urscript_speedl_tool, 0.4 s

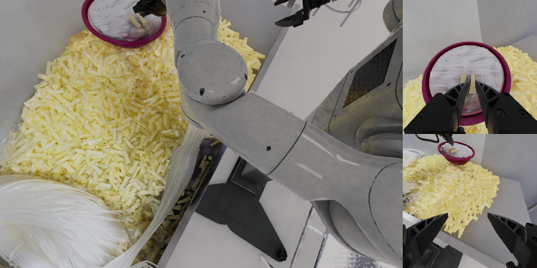R 290 567 640, -81 58 8, 8 -2 100, 89. L -188 500 572, -64 66 39, 69 27 67, 25. Camera 768, 0 96 29, 100 0 0

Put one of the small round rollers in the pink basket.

speedl(in_tool([0.000, 0.000, 0.000, 0.00, 0.00, 0.00]), a=5) # right
rq_move(2) # right
speedl(in_tool([-0.228, -0.064, -0.121, -0.01, -0.37, -0.28]), a=5) # left
rq_move(173) # left
